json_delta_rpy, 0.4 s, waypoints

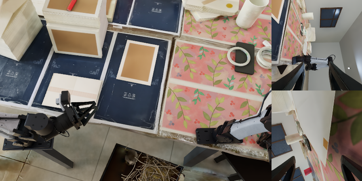R 23 -631 54, 84 -33 -42, -34 28 -90, 79. L 59 107 233, 50 -86 -1, 0 -1 100, 44. Camera -256 -29 1026, 43 -2 -90, -3 -100 1

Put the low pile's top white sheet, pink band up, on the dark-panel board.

{"right": {"position": {"x": 0.1, "y": -16.3, "z": 9.9}, "rotation": {"roll": -3.6, "pitch": -2.5, "yaw": -1.6}}, "left": {"position": {"x": 0.0, "y": 0.0, "z": 0.1}, "rotation": {"roll": -0.1, "pitch": 0.1, "yaw": 0.0}}}
